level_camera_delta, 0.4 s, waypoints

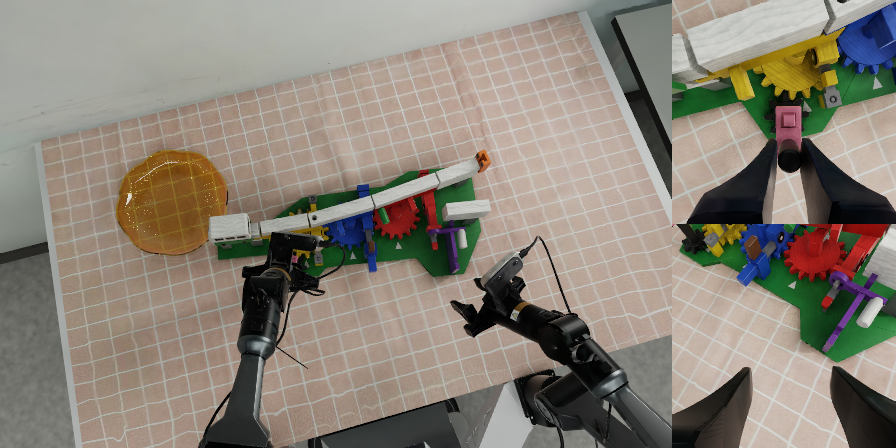R 259 1044 135, -46 80 38, 74 10 67, 59. L -97 1068 187, 7 95 32, 99 -2 -15, 17. Camera 1180, 0 97 26, 100 0 0

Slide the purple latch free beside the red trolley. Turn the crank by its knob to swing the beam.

R499499500500500500501 L489506503498499503483
